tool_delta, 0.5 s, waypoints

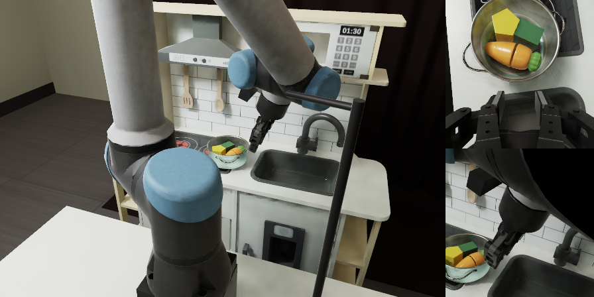R 95 438 808, -23 94 23, 45 -11 89, 35. Camera 520, 0 49 87, 100 -1 0

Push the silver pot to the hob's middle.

R495495530500500500499
